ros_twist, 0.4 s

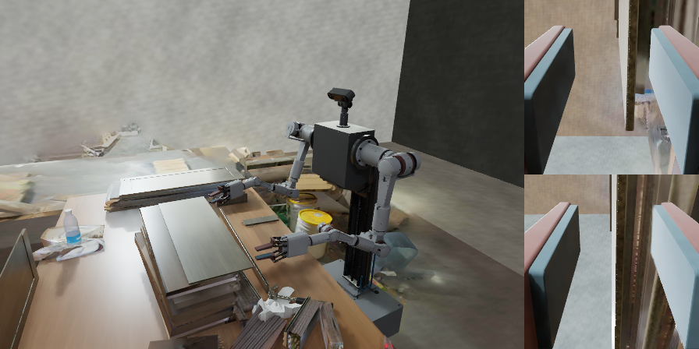R 708 -176 254, 95 31 -1, -1 0 -100, 29. L 741 374 261, 100 -9 1, 0 0 -100, 30. Base. Head 0 35. Camera 1243 1308 949, -45 -82 -34, -88 48 0

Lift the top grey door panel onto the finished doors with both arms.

right_twist: {linear: {x: 0.002, y: -0.003, z: -0.002}, angular: {x: -0.02, y: -0.01, z: -0.01}}
right_gripper: {position: 0.022}
left_twist: {linear: {x: 0.005, y: 0.003, z: -0.011}, angular: {x: 0.01, y: 0.01, z: -0.01}}
left_gripper: {position: 0.023}
cmd_vel: {linear: {x: 0.000, y: 0.000}, angular: {z: 0.000}}
head: {pan: 0.00, tilt: 0.00}
